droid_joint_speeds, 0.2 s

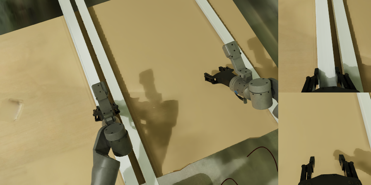R joints 18 58 -36 -88 72 30 -16, 534 -385 71, 71 3 -71, 3 -100 -1, 56. L joints -28 5 42 -79 -58 39 54, 563 39 63, 71 -1 -71, -1 -100 0, 36. Camera 187 58 1008, 37 -15 -92, -38 -93 0

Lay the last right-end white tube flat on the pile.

[-0.03, 0.19, 0.02, 0.21, -0.04, -0.10, 0.35, 0.22, -0.11, 0.11, 0.19, 0.00, -0.25, -0.12, 0.09, 1.00]
